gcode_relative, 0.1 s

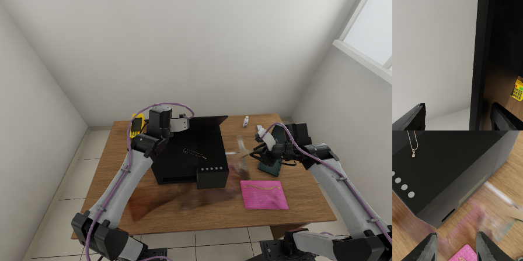R 314 -189 298, 49 56 -67, 72 -69 -6, 29. L 446 179 406, 93 1 -37, -37 -2 -93, 49. Camera -80 76 898, 67 -3 -74, -6 -100 -1

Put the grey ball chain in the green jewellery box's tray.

T1 G91 G1 X2.4 Y8.5 Z-0.2 A0.6 B-1.0 C2.4 S19.9
T2 G91 G1 X8.3 Y8.8 Z4.5 A0.0 B0.0 C0.0 S47.7
